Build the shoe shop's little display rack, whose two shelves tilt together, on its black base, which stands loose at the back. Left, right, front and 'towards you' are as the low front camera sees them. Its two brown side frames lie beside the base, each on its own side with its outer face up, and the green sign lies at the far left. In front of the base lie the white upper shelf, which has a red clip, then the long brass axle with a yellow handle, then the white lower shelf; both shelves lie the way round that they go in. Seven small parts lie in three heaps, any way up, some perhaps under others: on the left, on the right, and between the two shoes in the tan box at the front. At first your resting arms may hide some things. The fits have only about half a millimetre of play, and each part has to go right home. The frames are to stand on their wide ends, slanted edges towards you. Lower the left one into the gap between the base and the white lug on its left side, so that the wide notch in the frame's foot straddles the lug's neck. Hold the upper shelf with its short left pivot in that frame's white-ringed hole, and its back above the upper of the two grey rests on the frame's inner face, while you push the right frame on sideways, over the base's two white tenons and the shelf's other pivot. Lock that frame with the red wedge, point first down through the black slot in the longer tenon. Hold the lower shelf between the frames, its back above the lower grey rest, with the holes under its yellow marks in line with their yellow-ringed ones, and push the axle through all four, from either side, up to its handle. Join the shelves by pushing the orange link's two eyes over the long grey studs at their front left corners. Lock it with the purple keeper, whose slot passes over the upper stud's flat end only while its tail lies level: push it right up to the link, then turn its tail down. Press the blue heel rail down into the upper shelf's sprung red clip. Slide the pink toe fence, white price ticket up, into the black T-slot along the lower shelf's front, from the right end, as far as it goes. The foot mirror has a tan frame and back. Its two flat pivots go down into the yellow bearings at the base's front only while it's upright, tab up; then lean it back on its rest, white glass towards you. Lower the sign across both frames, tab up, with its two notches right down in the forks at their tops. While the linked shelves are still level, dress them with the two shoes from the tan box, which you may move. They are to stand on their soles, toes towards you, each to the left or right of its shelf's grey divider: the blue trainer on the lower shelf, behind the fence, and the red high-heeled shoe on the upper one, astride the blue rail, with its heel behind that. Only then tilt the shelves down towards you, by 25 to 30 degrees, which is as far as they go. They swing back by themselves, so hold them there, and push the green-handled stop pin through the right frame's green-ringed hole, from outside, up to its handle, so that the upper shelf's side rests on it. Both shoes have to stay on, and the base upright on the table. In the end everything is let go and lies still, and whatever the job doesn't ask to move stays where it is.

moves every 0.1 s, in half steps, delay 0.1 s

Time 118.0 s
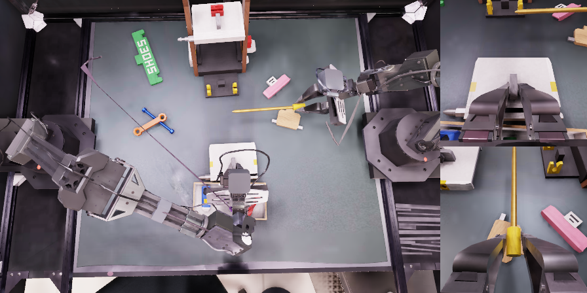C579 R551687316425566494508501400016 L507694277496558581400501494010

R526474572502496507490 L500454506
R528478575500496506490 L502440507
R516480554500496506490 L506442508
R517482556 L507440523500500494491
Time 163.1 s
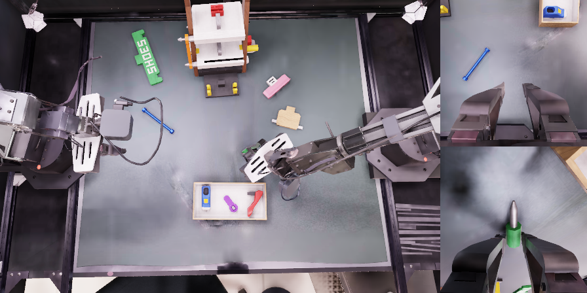C579 R515698286459588524572515568016 L445657282533594500498501600022

L509498503
L506498502
L504498501
hold
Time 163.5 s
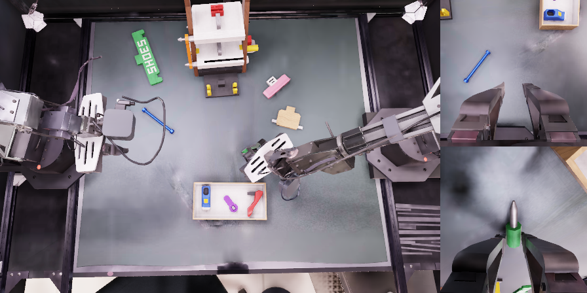C579 R515698286459588524572515568016 L446657282534594501498500600022

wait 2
R500500500500500500514
R500500500500500500514
R502500501500500500511
hold
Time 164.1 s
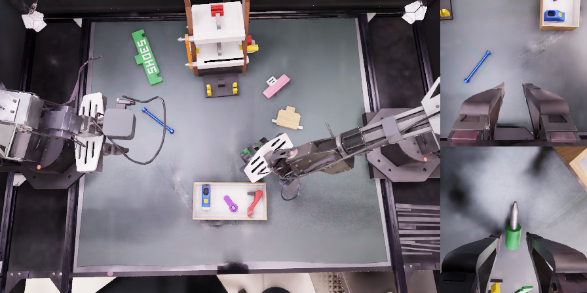C579 R515699286460588524572514568028 L447657282534594501497500600022

hold
hold
R500496500
R498496499
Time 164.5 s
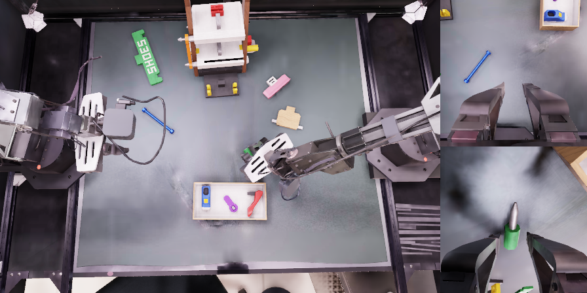C579 R516699286460588524572514567029 L447657282534594501497500600022

R498496499
R498496499
R498490499
R499484502
R498466499
R500452500
R507444498493516502500
R516440497486530504500
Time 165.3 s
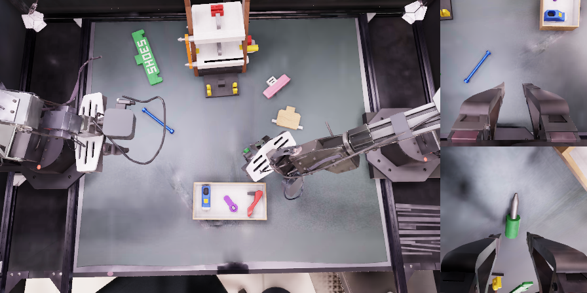C579 R517694287461589525573514566029 L447657282534594501497500600022

R531438496474552508500 L516508491501506503506
R544440494467570510500 L531514483503514505506
R561448495463580509500 L563532464505530510500
R570452494461582508500 L589542448508544515500
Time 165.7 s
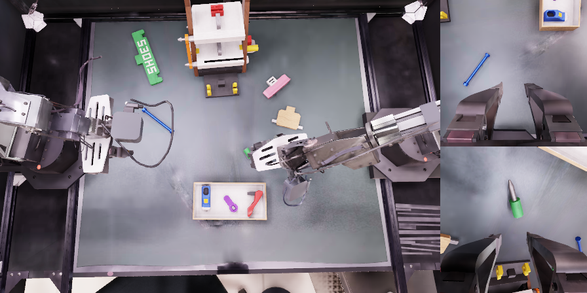C579 R524684288465591524590527533029 L450659281531595501501499600027

R568454491459582507500 L608552435509552518500
R568454491459580507500 L614554431507554517500
R568456493459580507500 L617554430507554517500
R569456496460582506500 L616554431507554517500
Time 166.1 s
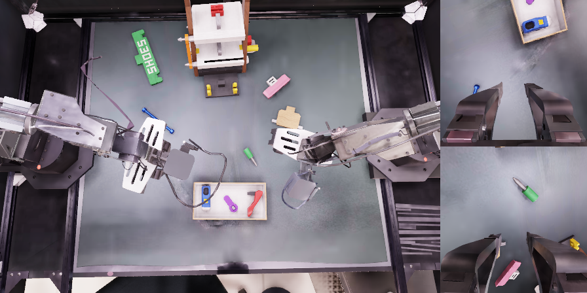C579 R536675287470594518591534476029 L469669271520598498532495595028

R568456498460584506500 L617552430507556517500
R568456498460584506500 L615550429507556517500
R566456497459584507500 L610546430508554515500
R566458497460584506500 L606542430508552515500
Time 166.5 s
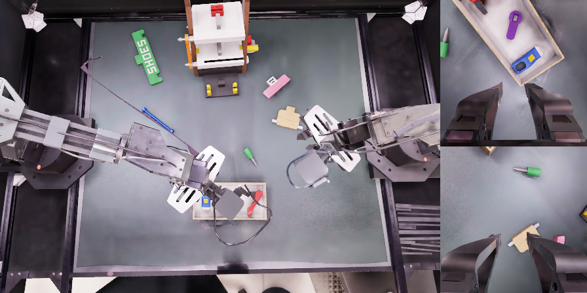C579 R549667286472595509562526426029 L490680261507600499562497578028

R565460496460580506500 L581526443505540510500
R562462498462576506500 L556512458504530508500
R546472496472556503500 L530494474501516503500
R531480496480540502500 L514482484501508498500
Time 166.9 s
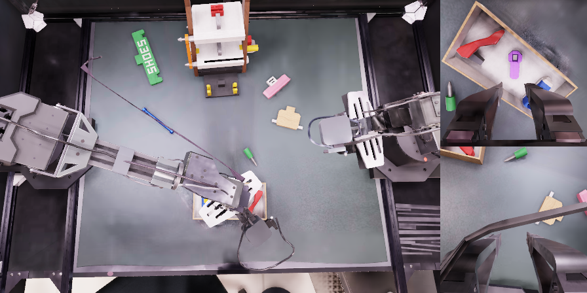C579 R561659285468595501517507402029 L503688253498600501578500563028

R516492497490520499500 L504478489499504496500
R505500497497506497500 L501478490499504496500
R499506497 L499478489497504495500
R496506499 L499478489497504495500
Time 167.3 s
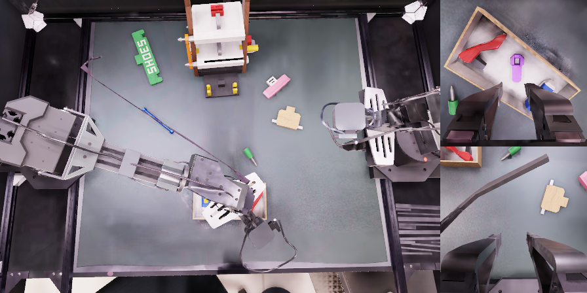C579 R564657285467594499504500400029 L504688253498600502579500562028

R496506499 L499478489
R496506499 L498480493
R496504499 L499486497
L499494502
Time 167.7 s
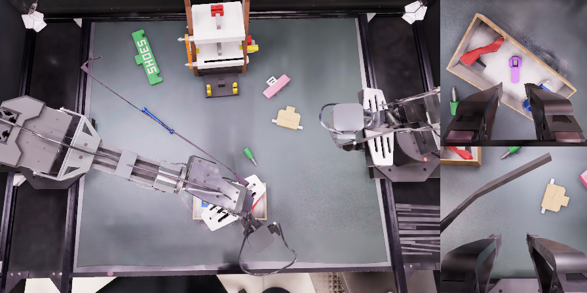C579 R564657285468595499504500400029 L504686252500600501579499561028

R496498501
R496496499
R496496499
R498496499
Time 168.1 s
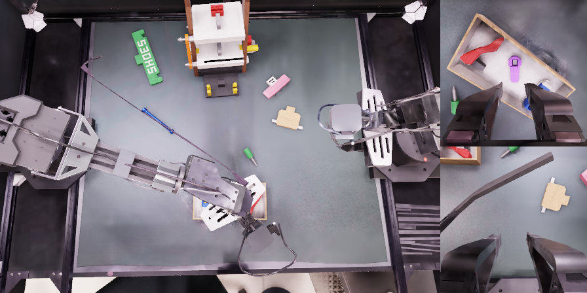C579 R564658285469595499504500400029 L504686251500600501580499561028

R498496499
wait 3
L500506500
L499514497
L498530499
L498544499
L496540501
L496546501
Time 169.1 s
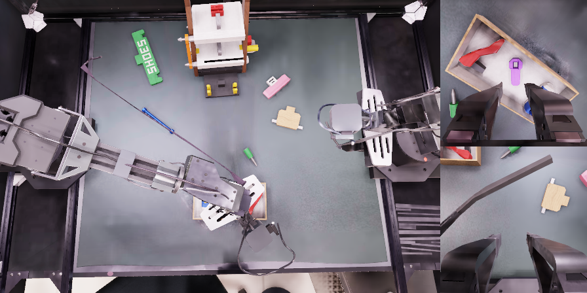C579 R564657285469595499504500400029 L504688251502600500579498561028

L496546501
L496546501
L496540501
L494538500502500507500
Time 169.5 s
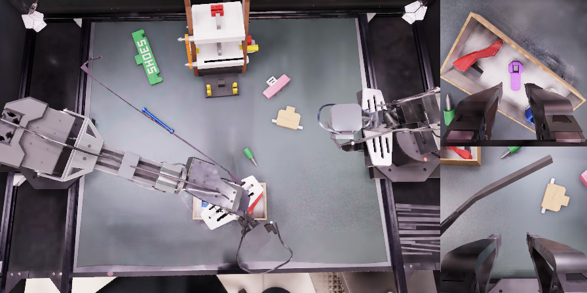C579 R564657285469595499504500400029 L504693251502600500579498561028

L494536500
L496536501
L496530499
L496528501
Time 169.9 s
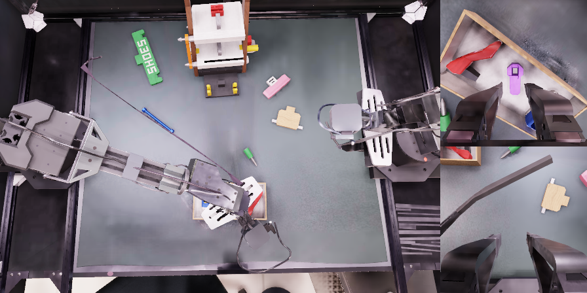C579 R564657285469595499504500400029 L504696251501600501579499561028

L496528501
L496524501
L494522500
L494520500
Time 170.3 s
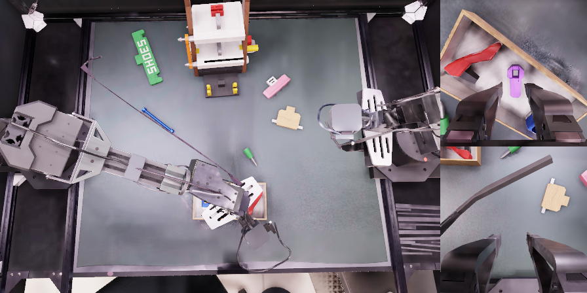C579 R564657285469595499504500400029 L504697251501600501579499561028

L496520501
L496520501
L496518501
L496512501
L498508499
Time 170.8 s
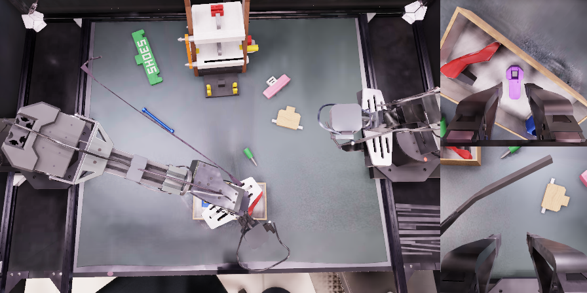C579 R564657285469595499504500400029 L504699252500600501579500561028

L498504499
hold
hold
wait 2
L500500500500500500472
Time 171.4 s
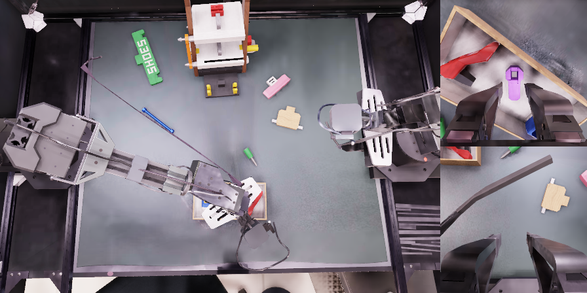C579 R564657285469595499504500400029 L504700252499600501579500561028

L500500500500500500472
L498500499500500500485
L498500499500500500486
L501500498500500500486
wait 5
L498490499
L498480499
L500452500
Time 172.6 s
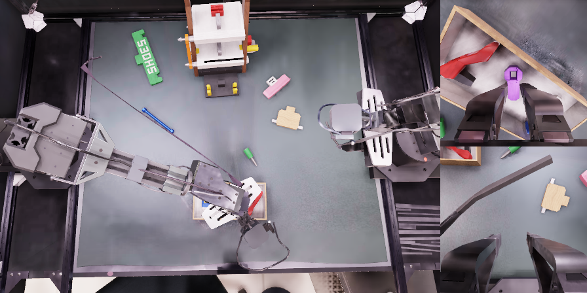C579 R564657285469595499504500400029 L503700252499600501580500561014

L504426499
L504412514489490490490
L499410529480480485490
L485426563465462480490
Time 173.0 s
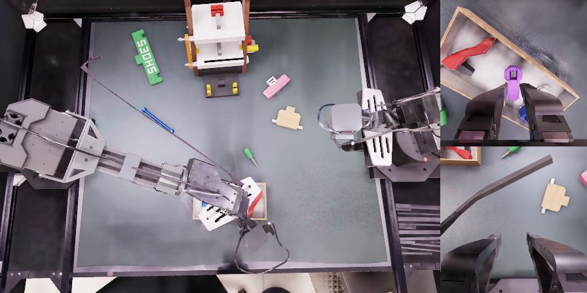C579 R564657285469595499504500400029 L502692251498600499579502562014

L474444595453448478490
L469456610445440475490
L464460612441436474490
L459464609441434476490
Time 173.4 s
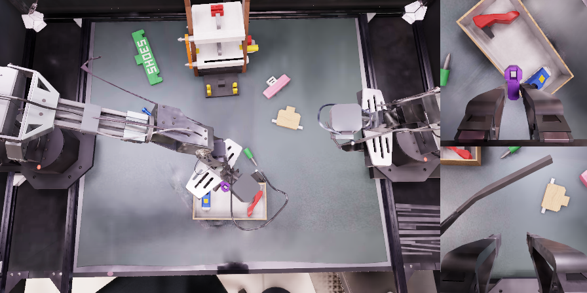C579 R564657285469595499504500400029 L496684265514595472559515579014

L460464607441434476490
L460466607441432476490
L459468609440432478490
L457468608440434478490
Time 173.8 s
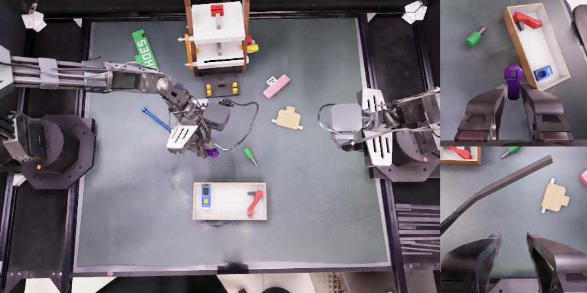C579 R564657285469595499504500400029 L489678283541577452530539587014

L455468607438434477490
L455468607438434477490
L455468607439436475490
L455468607439436475490
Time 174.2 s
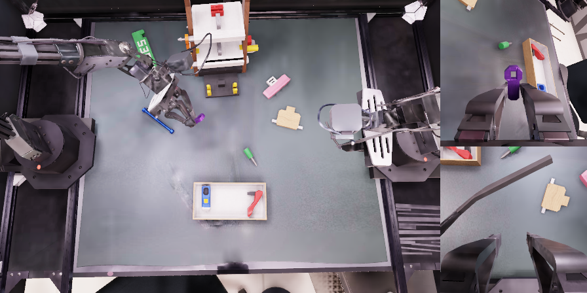C579 R564657285469595499504500400029 L482673301570551450505566575014

L453476609438438477490
L451476608438438477490
L450476610441438476490
L449476607441438476490
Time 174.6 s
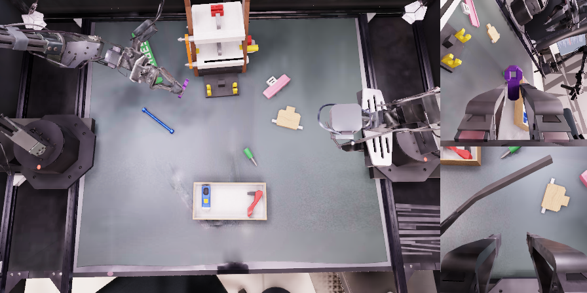C579 R564657285469595499504500400029 L474667320591524467492589545014

L448478609441438476490
L458484600446444480490
L467490590451450481490
L493498563468468487490
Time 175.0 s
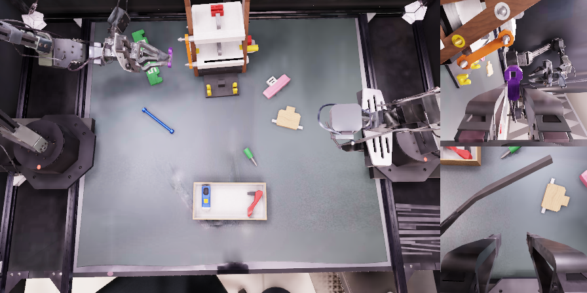C579 R564657285469595499504500400029 L467663339600505497495599510014

L514508545484482492490
L521510526493492496490
L522508516
L511506510
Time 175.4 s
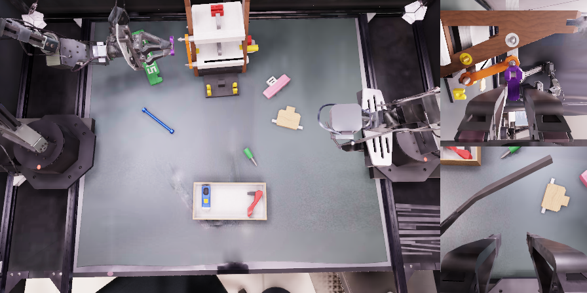C579 R564657285469595499504500400029 L469664346600501507499600498014

L504504506
L499502504
L499500504
hold
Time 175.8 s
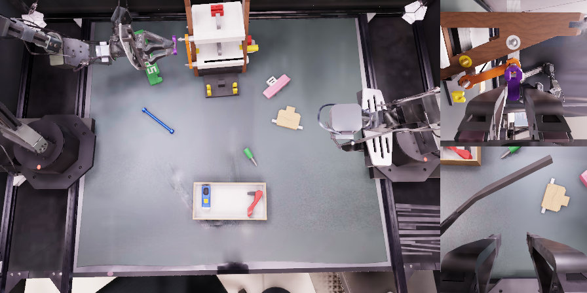C579 R564657285469595499504500400029 L470664347600501508499600498014

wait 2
L497500501
L504500499
L511500499
L518500498
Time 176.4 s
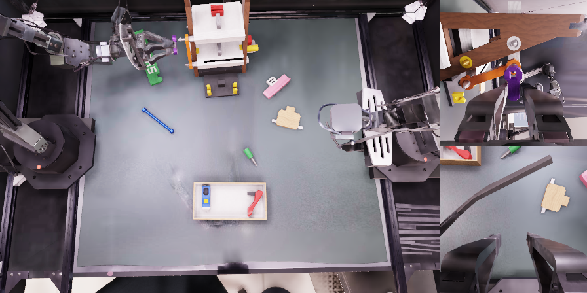C579 R564657285469595499504500400029 L471664347600501508499600498014

L522500499
L516500497
L516500497
L515500499
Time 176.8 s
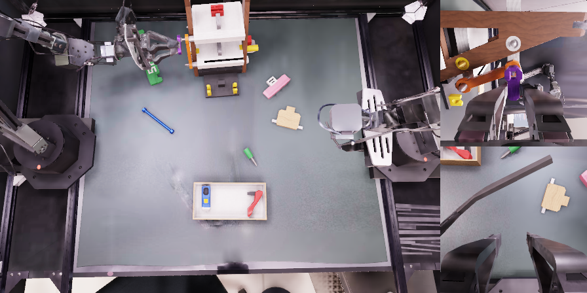C579 R564657285469595499504500400029 L473664347600501508500600498014

L518502498
L516500497
L514500496
L509500497
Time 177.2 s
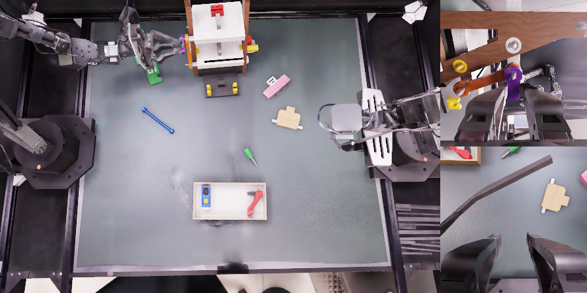C579 R564657285469595499504500400029 L476664347600501508500600498014

L505502497
hold
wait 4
L502500501506500500490
L502502501512500502490
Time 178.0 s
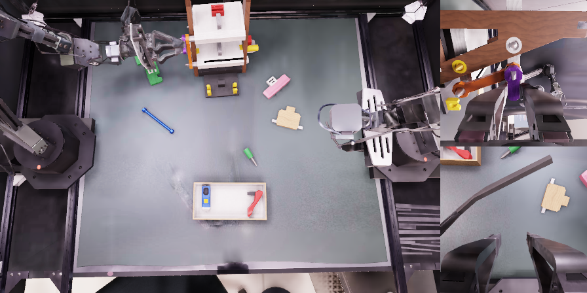C579 R564657285469595499504500400029 L476664347600501508499600499014

L500506500525500502490
L500506500535500503490
L500508500539500505490
L499506502539500503490
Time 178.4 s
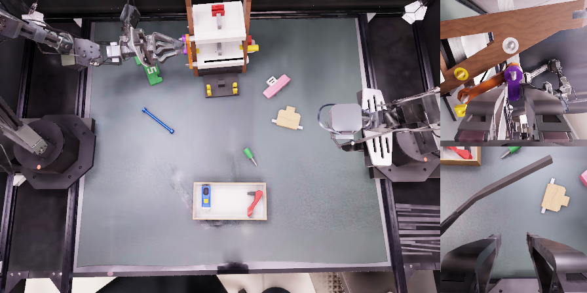C579 R564657285469595499504500400029 L477665347600501508498599515014

L499506502541500503490
L499508502541500503490
L499506504539500503490
L497506503539500503490
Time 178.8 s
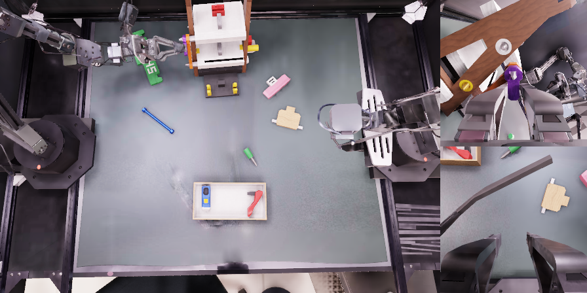C579 R564657285469595499504500400029 L477667347600501509495591541014

L499506504539500503490
L499506504539500503490
L499506504539500505490
L499506504539500505490
